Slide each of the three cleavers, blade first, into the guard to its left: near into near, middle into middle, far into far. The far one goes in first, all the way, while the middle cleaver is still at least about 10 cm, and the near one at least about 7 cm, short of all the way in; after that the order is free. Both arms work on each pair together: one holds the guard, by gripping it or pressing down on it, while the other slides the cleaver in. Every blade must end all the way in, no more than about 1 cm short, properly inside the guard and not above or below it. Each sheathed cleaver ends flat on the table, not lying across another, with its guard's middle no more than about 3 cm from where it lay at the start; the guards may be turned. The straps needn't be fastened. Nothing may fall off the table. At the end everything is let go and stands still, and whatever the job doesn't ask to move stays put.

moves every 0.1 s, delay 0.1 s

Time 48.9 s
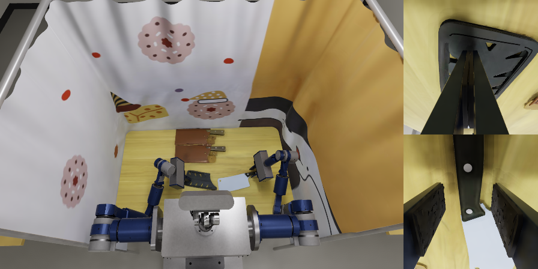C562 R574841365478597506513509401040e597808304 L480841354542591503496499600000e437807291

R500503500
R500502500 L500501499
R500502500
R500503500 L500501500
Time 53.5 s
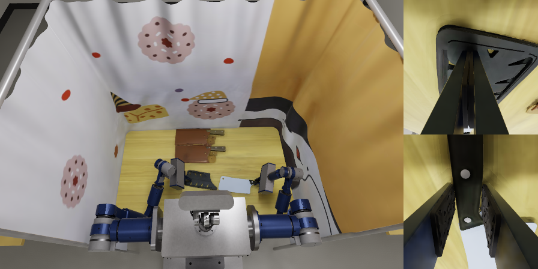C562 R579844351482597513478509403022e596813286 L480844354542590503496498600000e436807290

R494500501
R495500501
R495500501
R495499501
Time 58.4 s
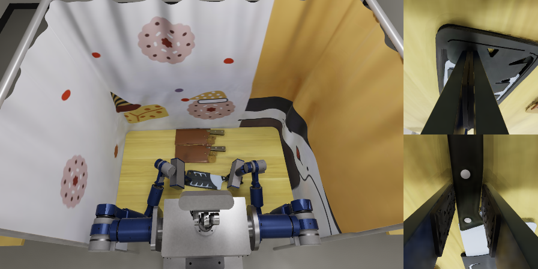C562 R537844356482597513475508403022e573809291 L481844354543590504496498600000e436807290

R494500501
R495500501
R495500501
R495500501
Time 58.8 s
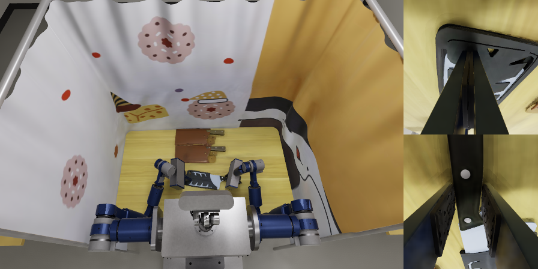C562 R535844357482597513475508403022e571808291 L481844354543590504496498600000e436807290

R495500501
R495500501
R496499501
R496499501
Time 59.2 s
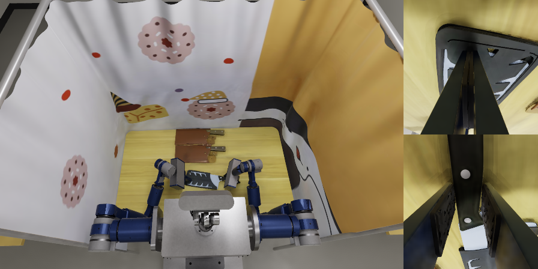C562 R533844357482597513475508403022e570808292 L481844354543590504496498600000e436807290

R495500501
R495500501
R496500501
R498500501
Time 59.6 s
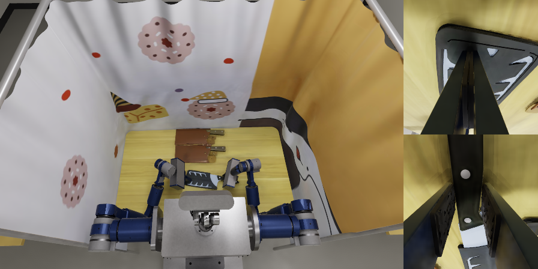C562 R532844357482597513475509403022e569807292 L481844354543590504496498600000e436807290

hold
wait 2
R499499500500501501518
R499499500500501501518
R499500500500500500510
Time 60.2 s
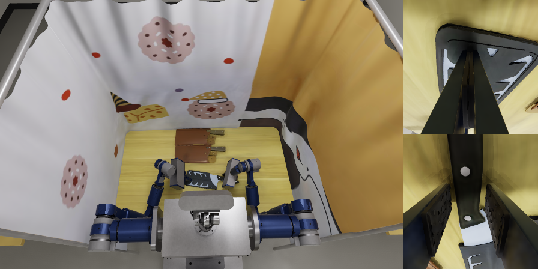C562 R531844358481597513475509404035e569807292 L481844354543590504496498600000e436807290

hold
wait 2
R500494500 L500498499
R500488500 L500495499
R500486500 L500493500
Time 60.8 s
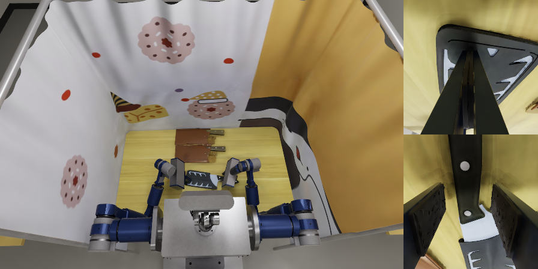C562 R530842358481597513475508404040e568807293 L480844354542591503496498600000e436807290

R501487500 L500493500
R501491500 L500495500
R513479500 L487481500
R525465500 L475465500
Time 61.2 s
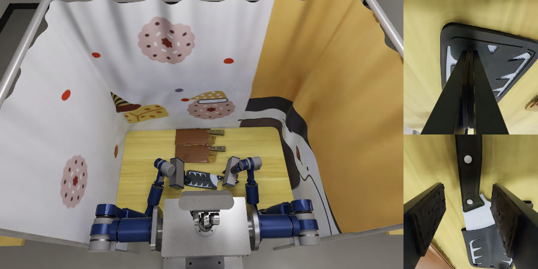C562 R531837358481597513475508404040e567806296 L479841353542591503496499600000e437807291

R518477501 L484476501
R505494501 L496494501
hold
hold
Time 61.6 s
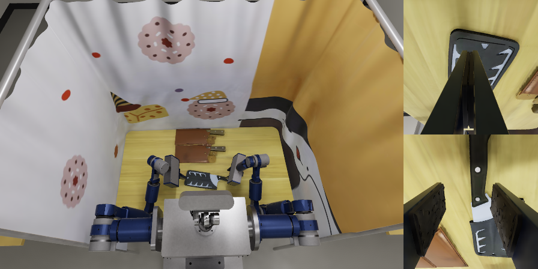C562 R537829358481597514474509404040e568805301 L474833353542591503496498600000e437805295

hold
L500499500500500500540
L500500500500500500540
L500500500500500500526
L500500500500500500505
hold
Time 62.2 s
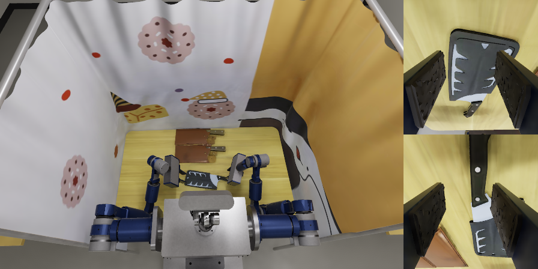C562 R537829358481597514474509404040e568805301 L474833353542591503496498600043e437805295

hold
hold
hold
hold
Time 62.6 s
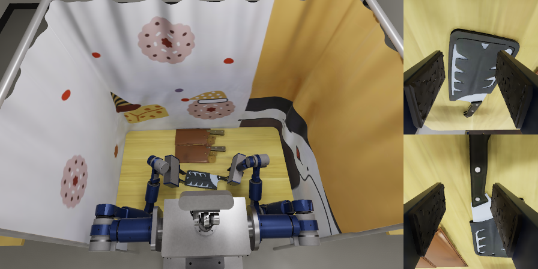C562 R537829358481597514474509404040e568805301 L474833353542591503496498600044e437805295

hold
hold
hold
hold
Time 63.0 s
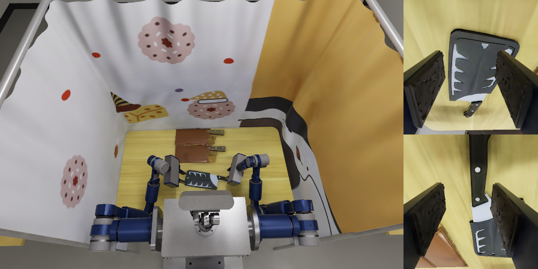C562 R537829358481597514474509404040e568805301 L474833353542591503496498600044e437805295

hold
hold
hold
hold
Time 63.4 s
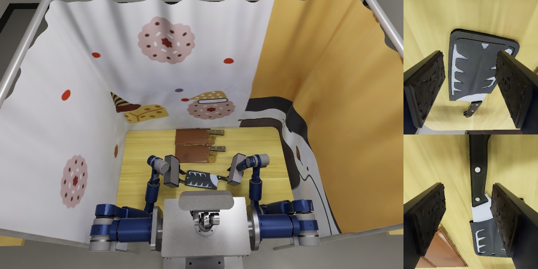C562 R537829358481597514474509404040e568805301 L474833353542591503496498600044e437805295

done
